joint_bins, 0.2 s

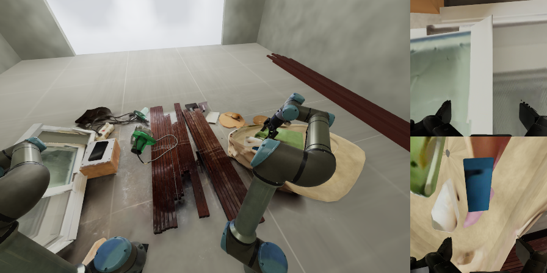R joints 62 -61 67 -86 -73 -122, 672 -429 235, -1 34 -94, -100 -5 0, 84. L joints 143 -65 82 -107 -90 -53, 285 915 175, -1 0 -100, -96 -28 1, 88. Camera -87 -52 979, 70 2 -71, 4 -100 0

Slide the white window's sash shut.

128 128 128 128 128 128 244 128 129 131 124 128 128 204
